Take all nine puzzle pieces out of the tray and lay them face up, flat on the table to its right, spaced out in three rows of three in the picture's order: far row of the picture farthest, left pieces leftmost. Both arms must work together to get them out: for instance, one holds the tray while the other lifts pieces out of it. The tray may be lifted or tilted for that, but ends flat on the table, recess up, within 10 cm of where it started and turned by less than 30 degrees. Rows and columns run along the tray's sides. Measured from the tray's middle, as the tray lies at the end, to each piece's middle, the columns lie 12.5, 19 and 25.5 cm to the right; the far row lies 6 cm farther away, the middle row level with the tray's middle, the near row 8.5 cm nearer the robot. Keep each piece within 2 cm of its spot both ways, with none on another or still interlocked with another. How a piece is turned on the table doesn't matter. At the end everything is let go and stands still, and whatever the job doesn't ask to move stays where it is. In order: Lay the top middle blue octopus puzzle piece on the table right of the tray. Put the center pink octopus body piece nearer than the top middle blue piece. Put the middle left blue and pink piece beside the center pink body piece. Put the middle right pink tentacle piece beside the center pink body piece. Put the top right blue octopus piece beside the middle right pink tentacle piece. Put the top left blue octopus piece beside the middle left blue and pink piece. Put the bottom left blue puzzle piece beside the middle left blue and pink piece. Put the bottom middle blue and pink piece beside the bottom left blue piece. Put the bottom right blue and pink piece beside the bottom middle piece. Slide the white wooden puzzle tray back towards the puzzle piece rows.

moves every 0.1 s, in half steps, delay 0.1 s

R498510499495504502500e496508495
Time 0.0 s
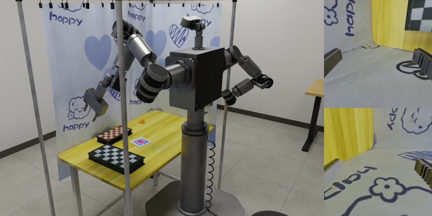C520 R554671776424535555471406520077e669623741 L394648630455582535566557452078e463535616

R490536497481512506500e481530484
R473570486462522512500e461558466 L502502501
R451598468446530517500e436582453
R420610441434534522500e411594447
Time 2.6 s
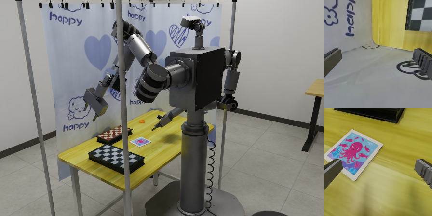C520 R481701705423564507516509598078e600655716 L394648630455582535566557452078e463535616

R454484415488478501500e440492529
R458486408491474500500e431488532
R464492409493472496500e427482532
R474500416495474493500e422476534
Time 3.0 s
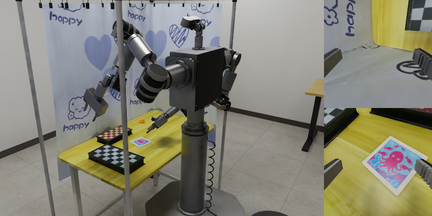C520 R472699687424564489500516599078e588653722 L394648630455582535566557452078e463535616

R481510429497476489500e421468535
R488520449500478487500e423462532
R493526469506482485500e425458531
R497534494511484483500e427452527
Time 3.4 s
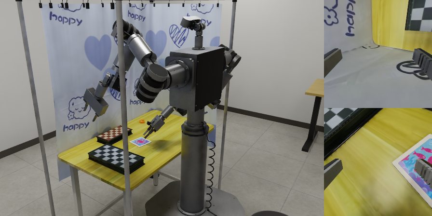C520 R469702673433570475483518597078e572646729 L394648630455582535566557452078e463535616

R496536516513490484500e434450527
R493536535513496484500e441450523
R488532553515498485500e445450519
R487524563515502488500e453452516
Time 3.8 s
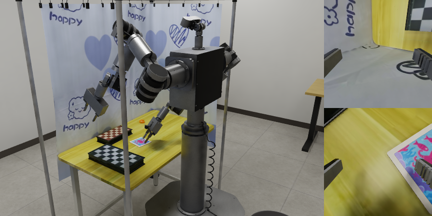C520 R468710677444580478479512597078e558635734 L394648630455582535566557452078e463535616

R485516567514506490500e460456513
R484512566514508491500e468460510
R486506558512506495500e476468508
R489502544508504497500e483478507
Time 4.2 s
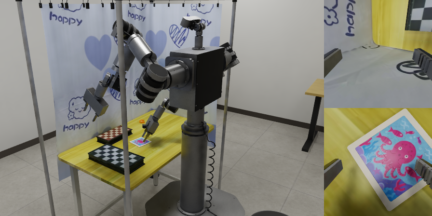C520 R465714691450586490483502599078e549626737 L394648630455582535566557452078e463535616

R493500526e491486504
R497500510e497496501
hold
hold
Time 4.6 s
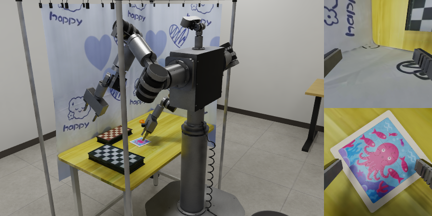C520 R464714695450586492484500599078e547624737 L394648630455582535566557452078e463535616

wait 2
R500504500500502500480
R500508500500504500480
R500508500500502500495
R500508500
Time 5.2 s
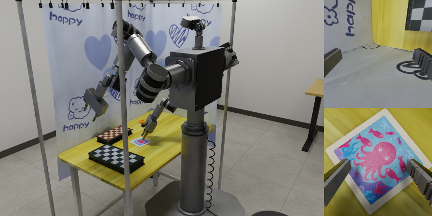C520 R464715696450586493486500599059e548624737 L394648630455582535566557452078e463535616

R499506502501502498500
R500506500
R500504500
R500504500
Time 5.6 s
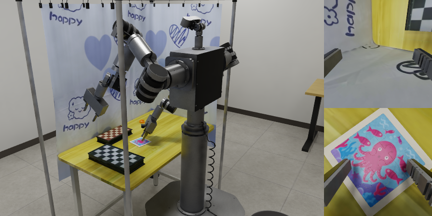C520 R464716696451587494488500599059e548625735 L394648630455582535566557452078e463535616

R500504500e507510495
R500504500e507510495
R500506500
R498506499
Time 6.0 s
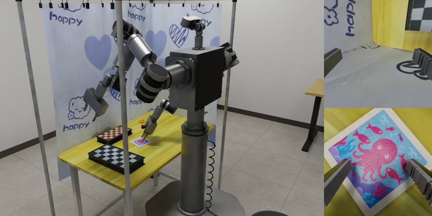C520 R464717696451587494488500599059e548626734 L394648630455582535566557452078e463535616

R498504499
R500504500
R500504500
R498504499
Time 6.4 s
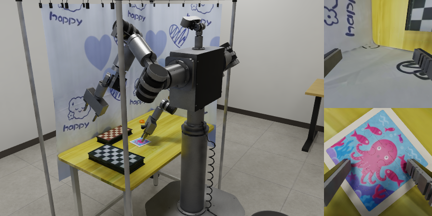C520 R463718696451587494488500599059e549626733 L394648630455582535566557452078e463535616

R498506499
R500504500
hold
hold
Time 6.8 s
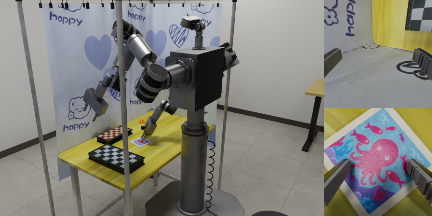C520 R463719696451587494488500599059e549626732 L394648630455582535566557452078e463535616

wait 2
R499502497
R497504496
R497506496
R498506499
R501506503
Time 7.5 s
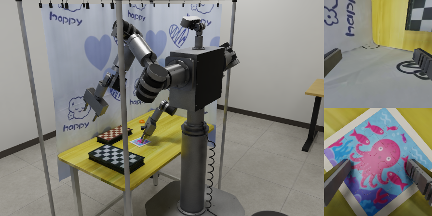C520 R463720695451587494488500599059e549627731 L394648630455582535566557452078e463535616

R503508506
R515506506
R525502504499500497500
R524502506500500496500
